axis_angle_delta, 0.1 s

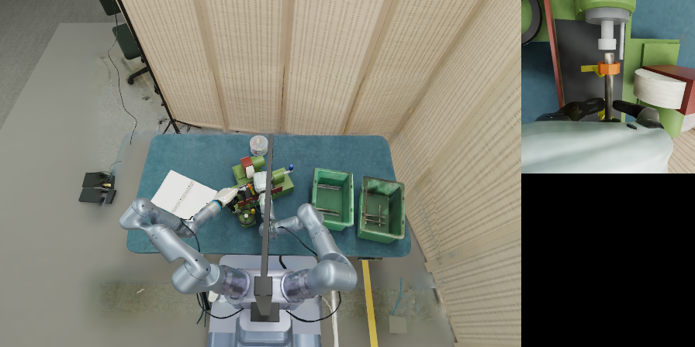R 494 49 130, 30 14 -94, 85 40 33, 9, tips 1 107 99, -20 120 129, -26 79 87, -42 75 79, -59 69 78. L 351 118 185, -16 -62 -77, 93 -37 10, 46, tips 4 86 124, 21 127 146, 30 69 105, 44 68 91, 58 62 77. Camera -152 -7 1407, 48 3 -88, 3 -100 -2

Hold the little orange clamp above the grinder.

right position: 0.5 -0.6 3.5; rotation: 0.16 -0.80 -0.58 0.7; gripper: 0.0; thumb: 0.0 0.0 0.0
left position: 1.0 -1.9 0.6; rotation: -0.89 0.16 0.42 7.3; gripper: 5.3; thumb: 0.0 0.0 0.0; index: 0.0 0.0 0.0; middle: 0.0 0.0 0.0; little: 0.0 0.0 0.0
